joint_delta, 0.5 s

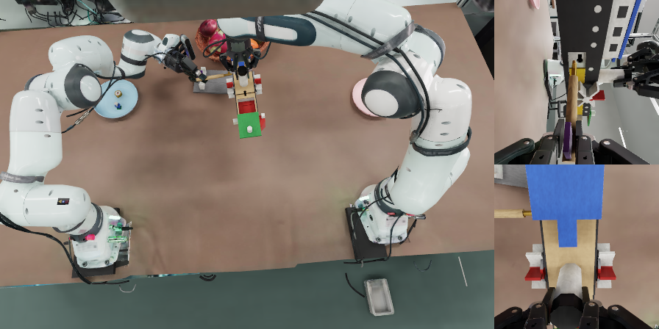R joints 39 27 8 -78 4 93 45, 425 -45 289, -25 -7 -97, 4 -100 6, 31. L joints -5 66 -18 -66 -60 76 44, 504 105 180, -67 -74 5, 1 6 100, 13. Camera -203 -15 1121, 34 -2 -94, -8 -100 -1

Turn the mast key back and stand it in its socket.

R500500500500500499500469 L510479501473499499509487
